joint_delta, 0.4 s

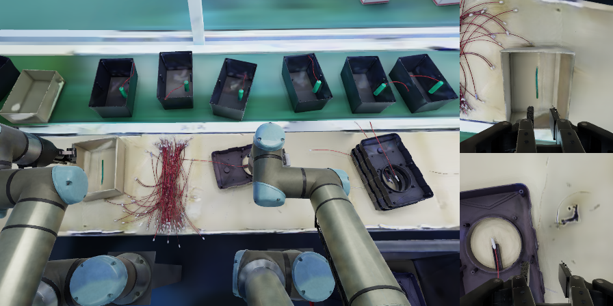R joints 87 -107 140 -125 -90 -96, 312 -158 98, 0 0 -100, -100 -6 0, 39. L joints 93 -119 132 -118 -89 -4, 332 432 227, 26 4 -97, -14 99 0, 22. Camera 21 -46 929, 43 -2 -90, -2 -100 2

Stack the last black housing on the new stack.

R594541486475503498501 L500500500500500500499
